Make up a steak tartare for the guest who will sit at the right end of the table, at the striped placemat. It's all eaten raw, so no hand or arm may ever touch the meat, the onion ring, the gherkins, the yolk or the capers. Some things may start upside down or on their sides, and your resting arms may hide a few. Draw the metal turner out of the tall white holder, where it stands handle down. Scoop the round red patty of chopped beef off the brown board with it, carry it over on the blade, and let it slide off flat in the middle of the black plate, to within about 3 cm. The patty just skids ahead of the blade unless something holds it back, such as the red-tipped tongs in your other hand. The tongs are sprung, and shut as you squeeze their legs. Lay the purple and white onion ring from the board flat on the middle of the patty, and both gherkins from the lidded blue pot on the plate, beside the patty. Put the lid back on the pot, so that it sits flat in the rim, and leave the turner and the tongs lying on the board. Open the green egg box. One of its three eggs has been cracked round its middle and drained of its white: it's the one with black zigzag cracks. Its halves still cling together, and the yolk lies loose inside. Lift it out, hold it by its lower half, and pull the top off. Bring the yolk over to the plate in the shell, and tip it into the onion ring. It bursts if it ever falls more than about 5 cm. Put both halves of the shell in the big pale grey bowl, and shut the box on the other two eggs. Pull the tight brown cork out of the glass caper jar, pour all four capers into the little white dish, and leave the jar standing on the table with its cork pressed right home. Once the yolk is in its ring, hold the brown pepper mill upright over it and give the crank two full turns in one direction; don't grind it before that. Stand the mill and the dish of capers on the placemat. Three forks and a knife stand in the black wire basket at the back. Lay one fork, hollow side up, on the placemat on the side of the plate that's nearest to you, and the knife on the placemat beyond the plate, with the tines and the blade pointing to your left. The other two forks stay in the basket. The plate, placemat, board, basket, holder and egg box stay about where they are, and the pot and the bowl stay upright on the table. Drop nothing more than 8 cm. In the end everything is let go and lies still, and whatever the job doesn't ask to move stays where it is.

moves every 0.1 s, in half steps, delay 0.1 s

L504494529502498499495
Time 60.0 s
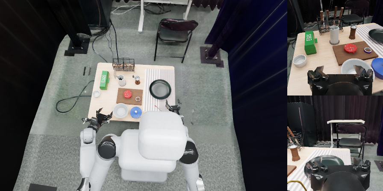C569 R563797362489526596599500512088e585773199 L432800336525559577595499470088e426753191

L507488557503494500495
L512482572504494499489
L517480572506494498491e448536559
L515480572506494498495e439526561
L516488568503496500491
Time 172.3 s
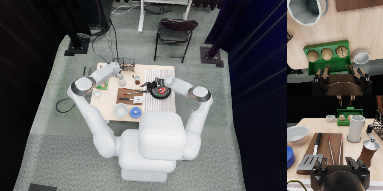C569 R494821387418557500499499600051e600722332 L410808403450586509482500402048e414690331

L523512480500508503507
L515508484498506501500
L514506488501506502500
L512504492
L511504491500504500500
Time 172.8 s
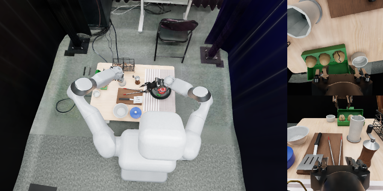C569 R494821387418557500499499600051e600722332 L414811398449585512476500403056e414690331

L509504495e511490504
L508504493500504500500e512490505
L509500495
L506500495
L506500500
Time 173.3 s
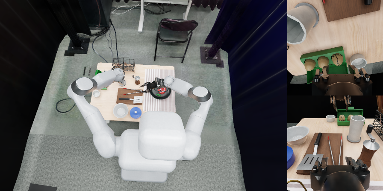C569 R494821387418557500499499600051e600722332 L416812397449585513474500403056e415689331

L504498502
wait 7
L487518503500500503500
L474536507
L469546503
L470542502
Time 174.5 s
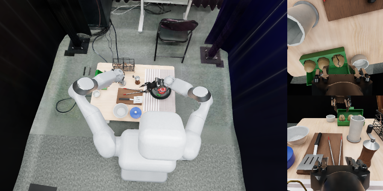C569 R494821387418557500499499600051e600722332 L414816398449585514474500404056e415691332

L473534502
L477528501
L483522502
L489512499
L489510499
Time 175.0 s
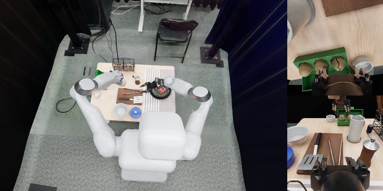C569 R494821387418557500499499600051e600722332 L409822399448585514474500403056e415696333

L489512502
L489514499
L489514499
L490514501
L489512499
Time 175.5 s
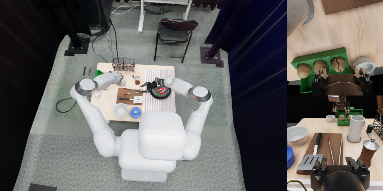C569 R494821387418557500499499600051e600722332 L407825400448585514474500403056e415698334

L492508499e505496503
L494504500500502500494e505494503
L497500500500502500494
L499500498500500500488
L499502498500500500488
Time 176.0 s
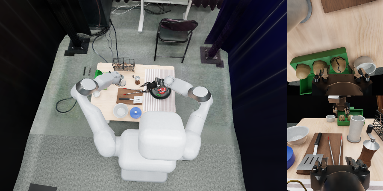C569 R494821387418557500499499600051e600722332 L407826400449585514473500404050e415698334

L499502498500500500488
L497502497500500500488
L497500497500500500494
L497500497500500500494
L497502500498500501494
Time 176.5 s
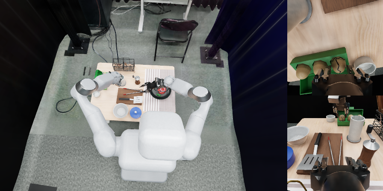C569 R494821387418557500499499600051e600722332 L407826400449585515473500404043e415698334

L496502498498500501504
hold
L497502497
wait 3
R509492498502504509500 L499488498
R516486494504510517500 L499474498
R528484489504514523500 L500448500
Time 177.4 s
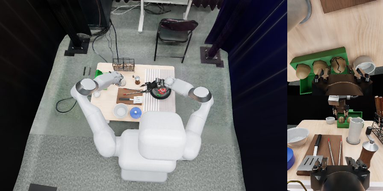C569 R496820387414552504502496600051e603723330 L407824399448584514473499404043e415696333

R525478483505516527500 L500432500
R518486490504512517500 L501446504
R515488487503510516506 L525460502502506496500
R516476491506512522506 L550466494499512493500
R525488489504512520500 L554464495502512493500
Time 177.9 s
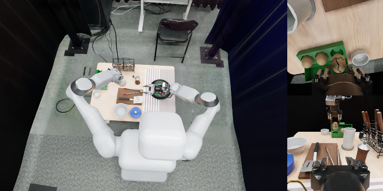C569 R500815385408535515514493599054e613727323 L409813398450585515471499404043e413688330

R518486490504510520500e534540460 L561474497502514493500
R519484491504512520500e534544454 L570484495501516492500
R523484493504514520500 L577486494499518490500
R512490495502508511500 L550488499502512493500
R512488495502506511505 L547488499502510493500
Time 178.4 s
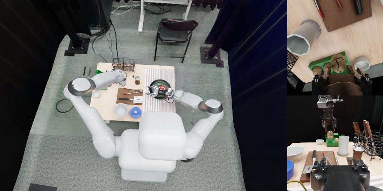C569 R506811383405519526525493597056e621735313 L425809396458588520459501409043e413683329

R517480496506510519505e520542456 L561488495501514492500
R525488492504514520500e525554444 L578486496501518492500
R516494494500510513500 L550490499500510494500
R513488497503508513500 L548488498502510493500
R519478497507510518500 L563486496501514492500
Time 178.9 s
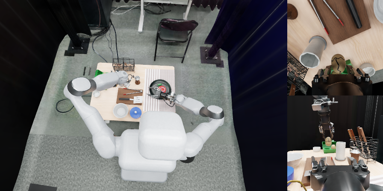C569 R509806382406502534534493594060e624744304 L438806395466591525449504414043e414681328

R526488491504512520500e511550448 L578484493501518492500
R519494497502508511500e509548450 L548490498502510493500
R520494499502510511505 L547490496502510493500e497502500
R524482500506514519505 L561488495501514492500
R525488492504514520500e492580414 L580486492499518490500
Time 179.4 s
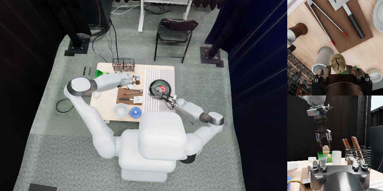C569 R514802380410487542543495590064e625753294 L453804393475593528440508421043e415680328

R519496497502508511500 L549492495500510494500
R511498504 L549490495500510494500
R505498506e494520478 L564488495501514492500
R503500503e491526471 L580484494502518490500
R505502503 L547488496502510493500
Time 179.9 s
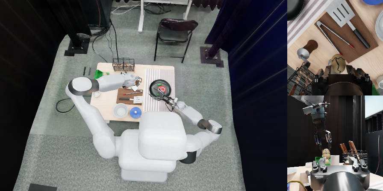C569 R516802379412482545546496589064e624763284 L468802391484594531431512428043e417680329

R505502503 L549490495500510494500e501506504
L563488493501514492500
Re491524474 L579486490499518490500
Re488528468 L549490495500510494500
R504500502 L549490495500510494500
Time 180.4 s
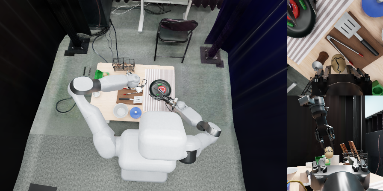C569 R516802379412482544546496589064e622767281 L480800390492595532425515435043e419680331

L563490490501514492500
L574488491501516492500
Re489520478 L547492493500510494500
Re485526473 L539494496500508494500e500514506
L539494496500508494500e498514504
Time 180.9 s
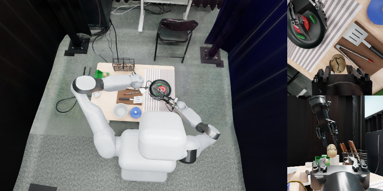C569 R516802380412483545546496589064e620770277 L493798388501595532420520444043e422680333

L539494496500508494500
L531492497499508496500
Re487518482 L526494499499506496500
Re484522479 L520494501
L518496500500502497500
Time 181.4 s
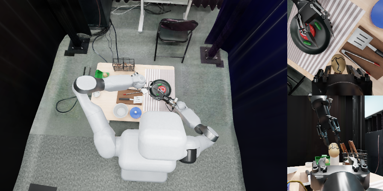C569 R516802379412482545546496589064e618773274 L500797387505595531417522448043e422682334

L518496500500504497500
L517496498
Re487516485 L517496498502502499500
Re484518482 L516496500500502497500
L511496501
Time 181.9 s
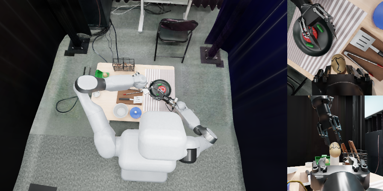C569 R516802379412482545546496589064e616775272 L503797386507595531416523450043e424682334

L506496500
L504496502
L504496502
L504498502
L504498502
L504496502
L503496500
L504496502
L504498502
L504498502
L504496502
L504496502
R482496507 L504496499
R465492514 L504496499
R461486516 L504498502
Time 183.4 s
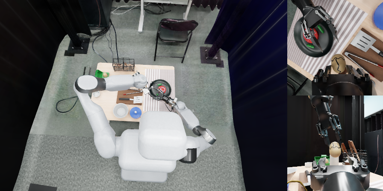C569 R513801381413482545547496588064e614777272 L503797386507595531416523450043e424682334

R466490513501500502500e469522503 L504496502
R475494511e469522501 L504496502
R484496512 L504496502
R489498509498500501500 L504496502
R492498507 L504496502
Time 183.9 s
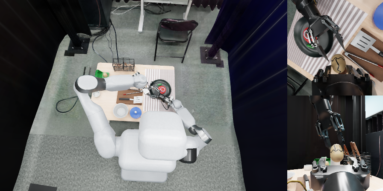C569 R506799383413481545546497589064e608781273 L503796386508595531416523450043e424682334

R492500507
R491500508e480512499
R488498508e479514497
R492498509
R494502505
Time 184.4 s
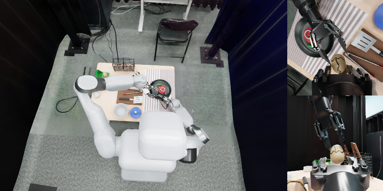C569 R503798385412481544546497589064e606783273 L504796386508595531416523450043e424682334

R498502504500500500494
R501502504500500500494
R503500503500500500488
R501500502500500500488
R501500502502502499488
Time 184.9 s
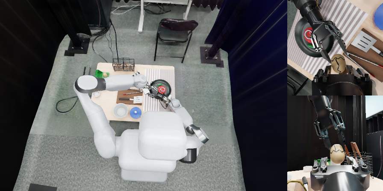C569 R503799385412481544546497589052e605783274 L504796386508595531416523450043e424682334

R501500502502502499488
R500498500500500500488
R500500500500500500488
R500500500500500500488
R502500499500500500494
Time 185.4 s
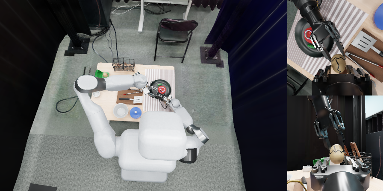C569 R503799385413481545546497589043e605783274 L504796386508595531416523450043e424682334

R502500499500500500494
R500500500500500500494
R500500500500500500504
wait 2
L498496501
L496492501
L494488502
L493484504
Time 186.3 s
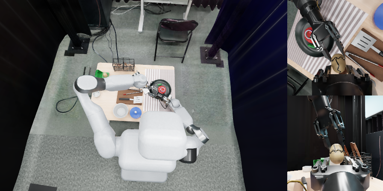C569 R503798385413481545547497588043e605783274 L503795387508595531416523450043e423681333

L488470505
L485460505
L482448507
L480444507
L488466505e480496486
